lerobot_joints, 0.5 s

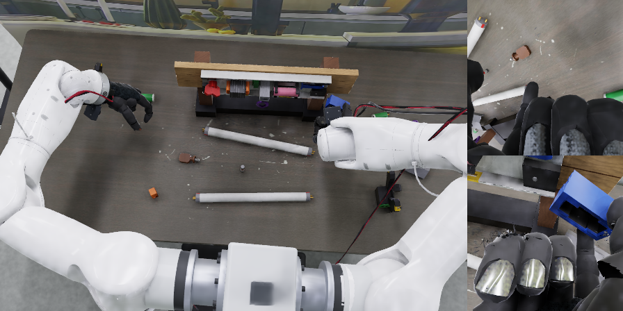R joints 30 -57 -59 -117 -128 -44 -6, 490 -220 215, 88 -46 -12, -2 -27 96, 21, tips 7 -139 202, 6 -166 193, 2 -128 109, 15 -127 98, 24 -125 89. L joints 25 -22 -14 -76 -10 -29 -56, 415 331 186, -67 -46 -59, 72 -17 -68, 49, tips -27 128 196, -17 186 192, -18 123 105, -6 123 92, 0 126 80. Camera -41 48 1253, 34 1 -94, 7 -100 1
{"right_j1.pos": 30.2, "right_j2.pos": -56.8, "right_j3.pos": -59.1, "right_j4.pos": -116.8, "right_j5.pos": -128.3, "right_j6.pos": -44.4, "right_j7.pos": -6.4, "right_grip.pos": 23, "right_thumb_x.pos": 6.6, "right_thumb_y.pos": -139.0, "right_thumb_z.pos": 201.7, "right_index_x.pos": 6.3, "right_index_y.pos": -165.8, "right_index_z.pos": 193.0, "right_middle_x.pos": 2.3, "right_middle_y.pos": -128.3, "right_middle_z.pos": 109.4, "right_ring_x.pos": 15.1, "right_ring_y.pos": -127.2, "right_ring_z.pos": 97.9, "right_little_x.pos": 24.3, "right_little_y.pos": -125.1, "right_little_z.pos": 89.4, "left_j1.pos": 25.3, "left_j2.pos": -22.3, "left_j3.pos": -14.5, "left_j4.pos": -76.4, "left_j5.pos": -9.8, "left_j6.pos": -29.0, "left_j7.pos": -55.6, "left_grip.pos": 55, "left_thumb_x.pos": -27.1, "left_thumb_y.pos": 128.5, "left_thumb_z.pos": 196.3, "left_index_x.pos": -16.6, "left_index_y.pos": 185.8, "left_index_z.pos": 192.3, "left_middle_x.pos": -18.2, "left_middle_y.pos": 122.7, "left_middle_z.pos": 104.8, "left_ring_x.pos": -6.1, "left_ring_y.pos": 123.0, "left_ring_z.pos": 92.5, "left_little_x.pos": -0.3, "left_little_y.pos": 126.0, "left_little_z.pos": 80.1}

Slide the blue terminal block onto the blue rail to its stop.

{"right_j1.pos": 37.8, "right_j2.pos": -68.4, "right_j3.pos": -68.7, "right_j4.pos": -118.2, "right_j5.pos": -139.7, "right_j6.pos": -40.5, "right_j7.pos": -12.9, "right_grip.pos": 0, "right_thumb_x.pos": 6.5, "right_thumb_y.pos": -139.2, "right_thumb_z.pos": 201.6, "right_index_x.pos": 6.3, "right_index_y.pos": -165.8, "right_index_z.pos": 193.0, "right_middle_x.pos": 2.3, "right_middle_y.pos": -128.3, "right_middle_z.pos": 109.4, "right_ring_x.pos": 15.1, "right_ring_y.pos": -127.2, "right_ring_z.pos": 97.9, "right_little_x.pos": 24.3, "right_little_y.pos": -125.1, "right_little_z.pos": 89.4, "left_j1.pos": 25.3, "left_j2.pos": -22.3, "left_j3.pos": -14.5, "left_j4.pos": -76.4, "left_j5.pos": -9.8, "left_j6.pos": -29.0, "left_j7.pos": -55.6, "left_grip.pos": 56, "left_thumb_x.pos": -27.0, "left_thumb_y.pos": 128.3, "left_thumb_z.pos": 196.3, "left_index_x.pos": -16.3, "left_index_y.pos": 185.4, "left_index_z.pos": 192.2, "left_middle_x.pos": -18.2, "left_middle_y.pos": 122.7, "left_middle_z.pos": 104.8, "left_ring_x.pos": -6.0, "left_ring_y.pos": 123.0, "left_ring_z.pos": 92.6, "left_little_x.pos": -0.3, "left_little_y.pos": 126.0, "left_little_z.pos": 80.1}
